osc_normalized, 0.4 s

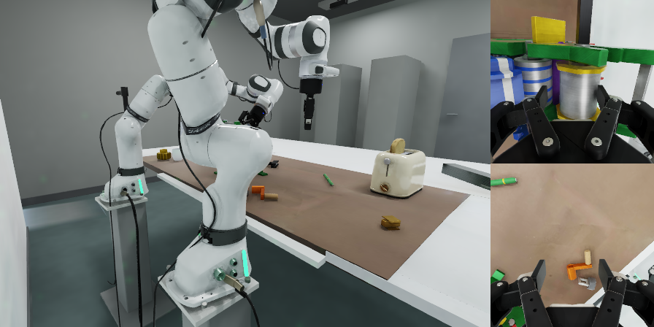R 392 -362 261, -1 3 -100, -79 -61 -1, 68. L 425 44 199, -69 1 -72, -72 -2 69, 67. Camera -346 -914 327, 62 75 -22, 77 -64 0

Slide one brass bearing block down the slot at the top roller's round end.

[-0.097, -0.267, -0.055, 0.017, -0.012, 0.079, -0.56, 0.123, 0.171, 0.125, 0.035, -0.120, 0.080, -0.54]
